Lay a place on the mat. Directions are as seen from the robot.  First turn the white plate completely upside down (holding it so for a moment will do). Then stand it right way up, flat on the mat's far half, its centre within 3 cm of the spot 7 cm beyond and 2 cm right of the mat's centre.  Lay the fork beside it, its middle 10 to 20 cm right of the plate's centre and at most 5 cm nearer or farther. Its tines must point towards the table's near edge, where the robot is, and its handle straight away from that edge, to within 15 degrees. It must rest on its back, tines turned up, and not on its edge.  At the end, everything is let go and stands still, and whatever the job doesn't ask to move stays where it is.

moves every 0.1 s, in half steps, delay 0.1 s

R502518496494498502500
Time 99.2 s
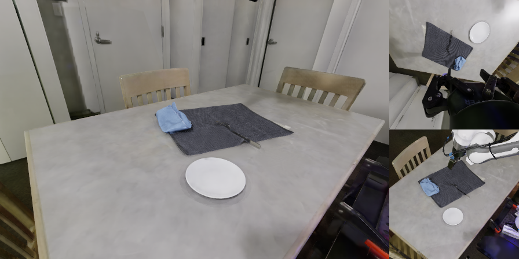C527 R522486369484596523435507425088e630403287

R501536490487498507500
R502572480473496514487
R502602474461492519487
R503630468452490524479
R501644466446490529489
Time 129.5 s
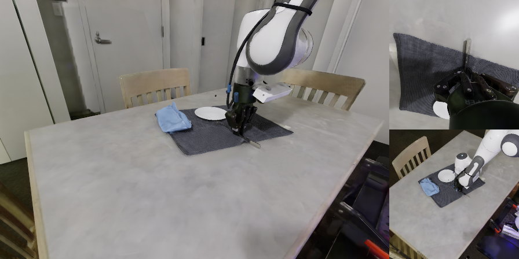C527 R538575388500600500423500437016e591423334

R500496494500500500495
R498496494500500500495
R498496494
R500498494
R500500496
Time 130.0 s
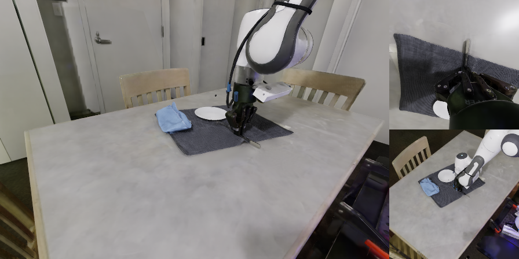C527 R537575388500600500423500437011e591422334

hold
hold
hold
hold
hold
R500500500500500500488
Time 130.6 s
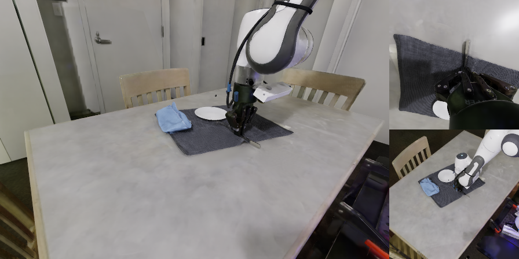C527 R538575387500600500423500437011e591422334

R500498500500500500488
R500498500500500500490
hold
hold
hold
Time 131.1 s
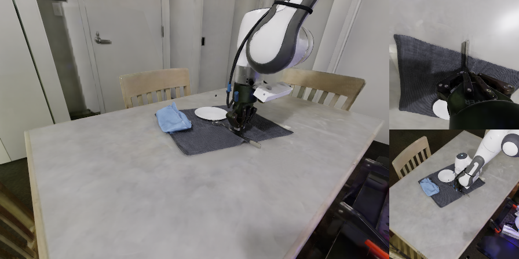C527 R538575387500600500423500437002e591422333

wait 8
R500484500
R500468500
R500442506502492498498
R501422512502482496498
R502424526503460490498
R505434540505440486498
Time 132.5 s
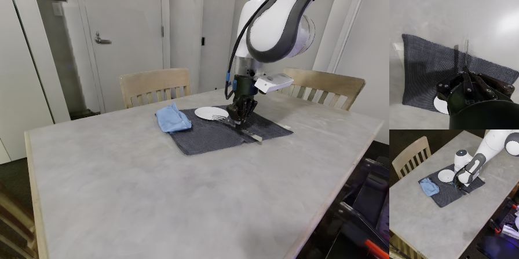C527 R537567388502600499425501434002e594419331

R507454556508424481498
R507472566508416479498
R508486572508412477498
R506492578506412475498
R505498580506412473498
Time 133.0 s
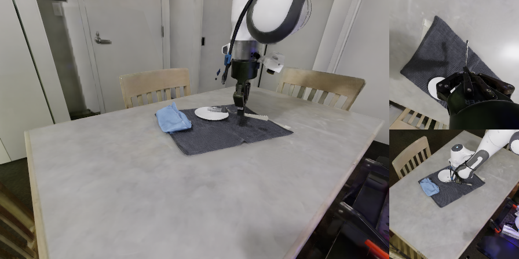C527 R539558394511599506463510407002e597416328

R501502582504410474498
R499508582502410472498
R497510583499412470498
R497512583497412468498
R495514583497412466498
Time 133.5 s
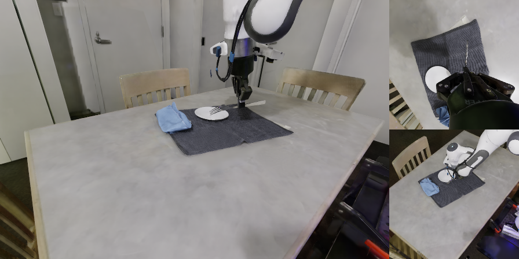C527 R541555404521596516519512402002e595418330

R493514583495412464498
R493516581493414464498
R491516581491416463498
R491518581491416461498
R491520581489416459498
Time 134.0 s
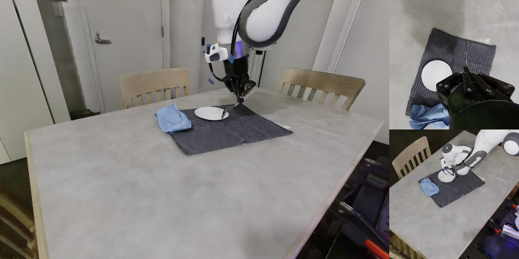C527 R542554415531591526567499425002e592422334

R491522581486418457498
R489524581484420455498
R489526581484420455498
R489530581482422453498
R489532581480422452498
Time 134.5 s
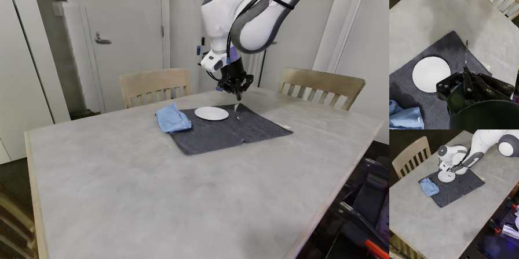C527 R544554425540584536590471467002e589427338

R489534581478424450498
R489534581478426450498
R489536579478428448498
R489538579475428446498
R488544577475430446498
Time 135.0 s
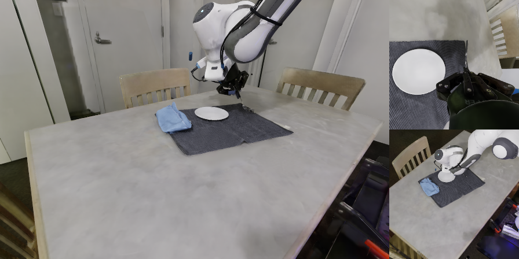C527 R545555436547576544581442513002e585434343

R486548577475432446498
R486554569480440452498
R487556563482446457498
R488560553487458467498
R490562545490468475498
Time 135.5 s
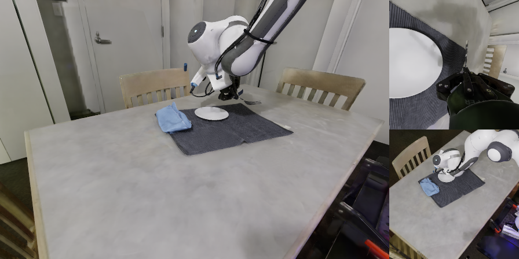C527 R545560445551568553550427547002e581442347

R489562535495480484498
R488562529497486490498
R488560523500490494498
R488560523500492496498
R486548521502492498498
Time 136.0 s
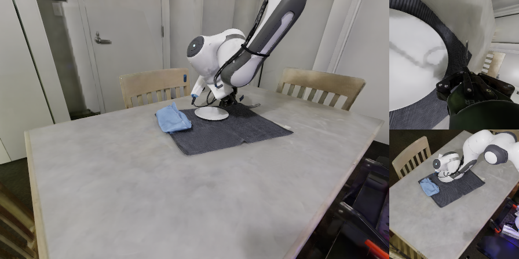C527 R545567447552566554540425553002e579448350

R486538521502492498498
R486530521502492498498
R486526519502492500498
R488524519502492500498
R487526517502492498498
